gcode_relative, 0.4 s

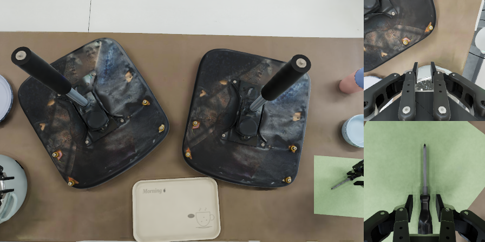R 383 -621 22, -10 14 -98, 87 49 -2, 38. L 377 439 273, 0 -1 -100, -100 -7 0, 26. Camera 450 15 874, 15 -1 -99, 1 -100 1

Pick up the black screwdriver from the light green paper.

T1 G91 G1 X0.2 Y-0.3 Z-0.4 A0.0 B0.0 C0.0 S37.7
T2 G91 G1 X0.0 Y0.0 Z0.0 A0.0 B0.0 C0.0 S25.8
